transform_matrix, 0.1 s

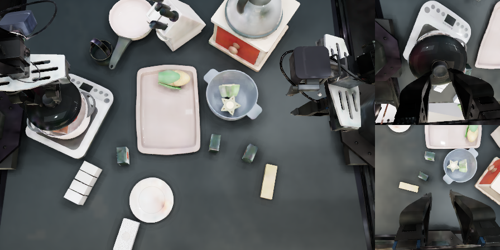R -8 -211 212, -2 48 -88, 100 5 0, 29. L 21 257 161, 0 -1 -100, 13 -99 1, 26. Camera -200 -22 787, 26 0 -97, -1 -100 -1
right matrix: -0.043 0.999 -0.023 -0.008 0.874 0.048 0.483 -0.211 0.483 0.001 -0.875 0.212; gripper: 0.029
left matrix: 0.991 0.132 0.002 0.021 0.132 -0.991 -0.006 0.257 0.001 0.006 -1.000 0.161; gripper: 0.026

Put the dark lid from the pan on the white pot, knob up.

right matrix: -0.044 0.999 -0.022 -0.008 0.875 0.049 0.482 -0.211 0.483 0.002 -0.876 0.212
left matrix: 0.990 0.140 -0.006 0.016 0.140 -0.989 0.039 0.263 -0.001 -0.039 -0.999 0.128; gripper: 0.000
